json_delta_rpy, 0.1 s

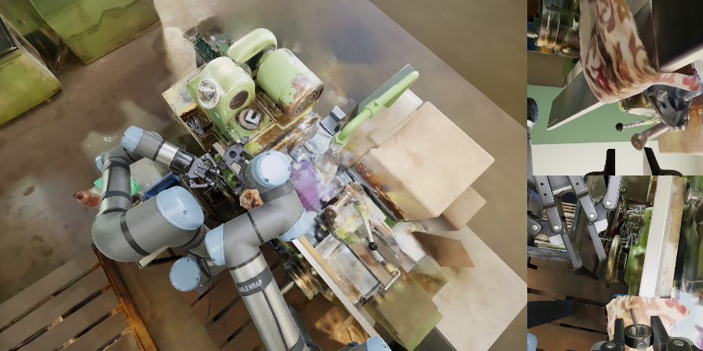R 386 320 584, -3 31 -95, 100 1 -3, 22. L 339 395 527, 26 -87 -41, 96 27 3, 23. Camera 276 148 1338, 20 17 -97, 62 -78 0

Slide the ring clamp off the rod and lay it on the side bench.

{"right": {"position": {"x": -3.0, "y": 2.6, "z": -3.1}, "rotation": {"roll": 0.7, "pitch": -0.2, "yaw": 1.4}, "grip": 0.00}}
